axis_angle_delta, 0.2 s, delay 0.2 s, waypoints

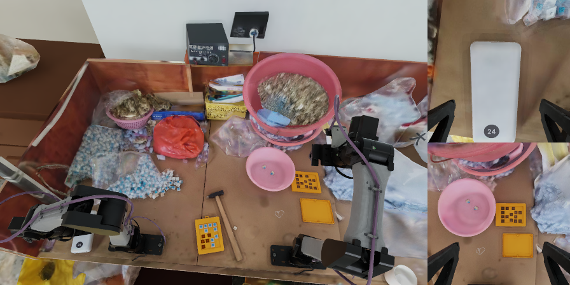R 272 -338 302, 47 3 -88, 2 -100 -2, 90. L 35 515 67, 27 3 -96, 21 -98 3, 88. Camera -156 23 981, 55 2 -83, 8 -100 2

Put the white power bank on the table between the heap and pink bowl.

right position: 0.0 0.0 0.0
left position: -0.7 0.0 -0.5; rotation: 0.46 0.53 -0.71 2.0; gripper: 9.0
